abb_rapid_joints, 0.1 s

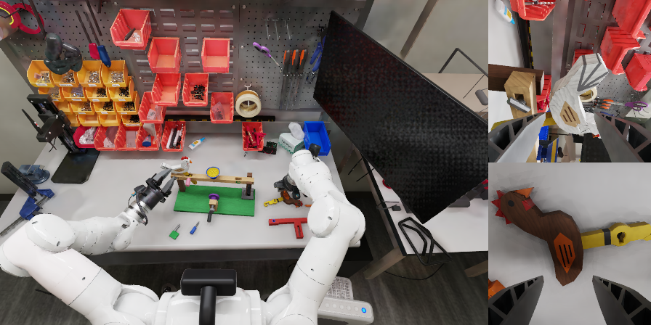R joints 46 -67 -81 -76 -37 -45 -9, 560 -285 53, 25 4 -97, -18 98 0, 48. L joints -59 -49 108 -120 160 12 -69, 509 206 212, 85 -52 7, 0 14 99, 47. Camera -81 -61 1046, 62 -2 -78, 0 -100 3
T_ROB_R: MoveAbsJ [45.7,-67.2,-81.0,-76.1,-37.0,-45.3,-9.4], vmax, fine, tool0;
T_ROB_R: g_MoveTo 47.6;
T_ROB_L: MoveAbsJ [-59.4,-48.7,107.8,-120.3,159.7,12.0,-69.1], vmax, fine, tool0;
T_ROB_L: g_MoveTo 46.5;

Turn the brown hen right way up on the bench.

T_ROB_R: MoveAbsJ [43.9,-67.2,-81.0,-76.6,-36.6,-43.4,-8.6], vmax, fine, tool0;
T_ROB_R: g_MoveTo 49.0;
T_ROB_L: g_MoveTo 47.1;
